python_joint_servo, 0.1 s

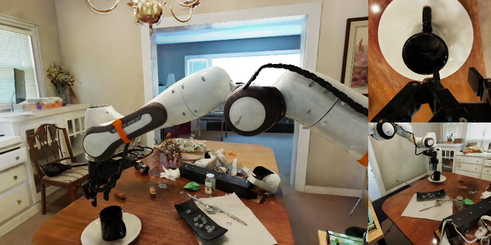R joints 7 57 -2 -58 0 123 14, 807 78 174, 11 -1 -99, 14 99 1, 44. Camera 223 552 592, 45 -87 -19, -89 -46 -1
arm.servo_j([0.122, 0.995, -0.035, -1.021, -0.002, 2.150, 0.238])
arm.gripper.move(0.044)

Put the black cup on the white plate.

arm.servo_j([0.125, 1.000, -0.039, -1.017, -0.006, 2.153, 0.241])
